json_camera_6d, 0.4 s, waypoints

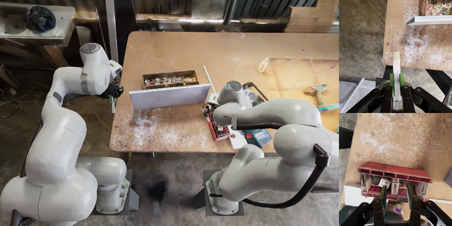R 277 35 1239, -5 46 89, -42 -81 40, 46. L -279 -67 1026, -1 46 89, 99 -13 8, 13. Camera 1229, 2 -46 -89
{"right": {"position": [0.277, 0.035, 1.239], "rotation": [-0.907, 0.352, -0.231, -0.418, -0.815, 0.402], "gripper": 0.046}, "left": {"position": [-0.279, -0.067, 1.026], "rotation": [-0.150, -0.879, 0.453, 0.989, -0.127, 0.081], "gripper": 0.013}}

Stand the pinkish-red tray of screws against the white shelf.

{"right": {"position": [0.288, 0.033, 1.243], "rotation": [-0.908, 0.362, -0.210, -0.418, -0.809, 0.413], "gripper": 0.046}, "left": {"position": [-0.279, -0.067, 1.026], "rotation": [-0.150, -0.879, 0.453, 0.989, -0.127, 0.080], "gripper": 0.000}}
